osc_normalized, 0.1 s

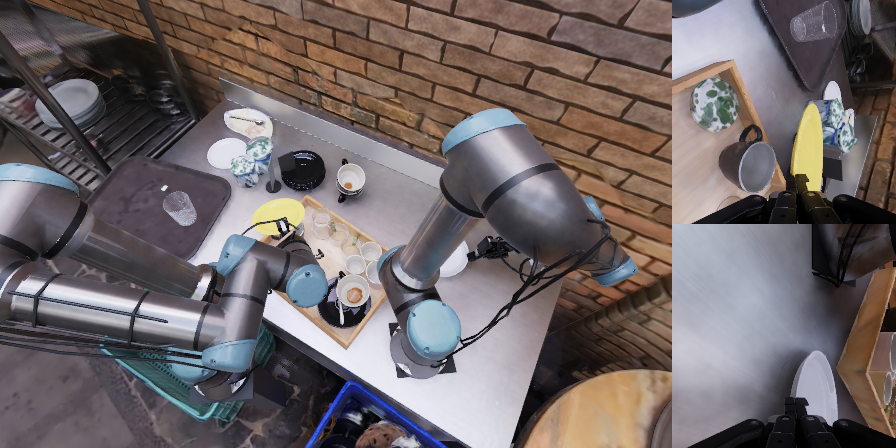R 229 -457 56, 1 74 -67, 1 67 74, 3. L 278 63 205, 75 22 -62, 60 17 78, 3. Camera -188 -47 1000, 51 -3 -86, -9 -100 -2

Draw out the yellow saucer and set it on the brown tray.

[-0.002, 0.000, -0.019, 0.000, 0.000, 0.000, 1.00, 0.108, 0.088, -0.002, 0.000, -0.007, -0.046, 0.99]
